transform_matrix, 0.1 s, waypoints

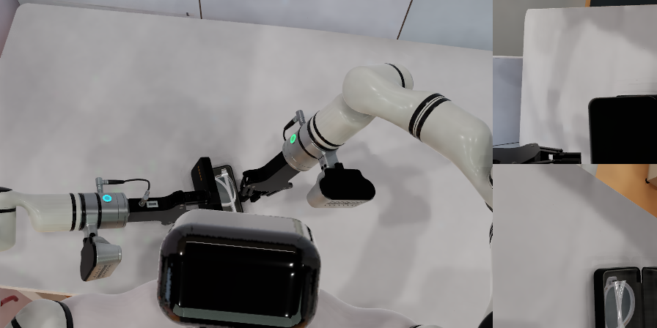R 313 5 71, -14 51 -85, -24 82 53, 13. L 293 79 52, 26 -88 -41, -11 39 -91, 60. Camera -64 -15 1017, 42 3 -91, 7 -100 0
right matrix: -0.961 -0.236 -0.144 0.313 -0.276 0.816 0.507 0.005 -0.002 0.527 -0.850 0.071; gripper: 0.013
left matrix: -0.959 -0.112 0.259 0.293 -0.283 0.393 -0.875 0.079 -0.004 -0.913 -0.408 0.052; gripper: 0.060

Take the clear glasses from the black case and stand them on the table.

right matrix: -0.960 -0.238 -0.146 0.308 -0.280 0.814 0.509 0.019 -0.002 0.530 -0.848 0.053; gripper: 0.012
left matrix: -0.962 -0.112 0.249 0.291 -0.273 0.388 -0.880 0.077 0.002 -0.915 -0.404 0.052; gripper: 0.053
